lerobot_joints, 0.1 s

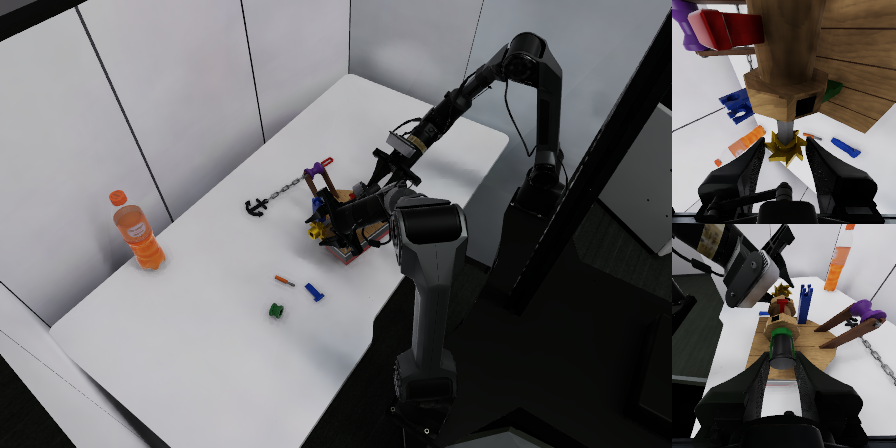R joints 11 110 -45 -83 -55 33, 319 -68 113, 21 88 -43, 97 -23 -1, 30. L joints -51 106 -58 69 50 -5, 359 119 115, 69 24 -68, -72 17 -68, 52. Camera -38 620 937, 36 -51 -78, -82 -57 0
{"right_j1.pos": 10.6, "right_j2.pos": 110.3, "right_j3.pos": -44.6, "right_j4.pos": -83.4, "right_j5.pos": -54.6, "right_j6.pos": 32.8, "right_grip.pos": 30, "left_j1.pos": -50.7, "left_j2.pos": 105.8, "left_j3.pos": -57.9, "left_j4.pos": 68.6, "left_j5.pos": 50.0, "left_j6.pos": -5.4, "left_grip.pos": 53}

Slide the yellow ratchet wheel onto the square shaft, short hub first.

{"right_j1.pos": 10.8, "right_j2.pos": 110.3, "right_j3.pos": -44.7, "right_j4.pos": -83.2, "right_j5.pos": -54.6, "right_j6.pos": 32.8, "right_grip.pos": 15, "left_j1.pos": -53.1, "left_j2.pos": 106.9, "left_j3.pos": -60.3, "left_j4.pos": 66.8, "left_j5.pos": 50.0, "left_j6.pos": -4.2, "left_grip.pos": 39}
